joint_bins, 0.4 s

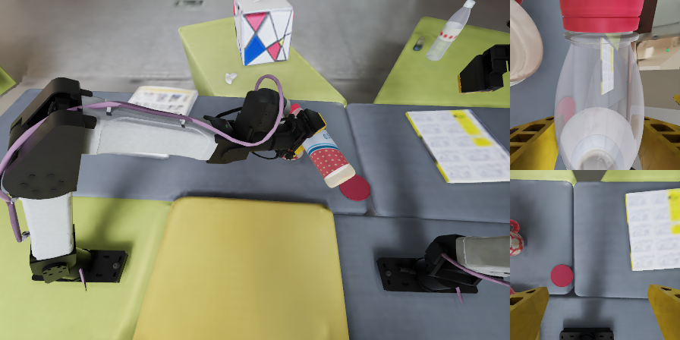R joints -12 78 98 -84 -6 -11, 277 -444 318, 45 1 -89, 1 -100 0, 94. L joints -61 123 86 15 3 -80, 291 -146 168, 40 -84 -37, 2 -39 92, 65. Camera -79 -18 573, 54 2 -84, 3 -100 -1

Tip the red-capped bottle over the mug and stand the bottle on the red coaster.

128 128 128 128 128 128 255 133 133 122 143 146 84 64
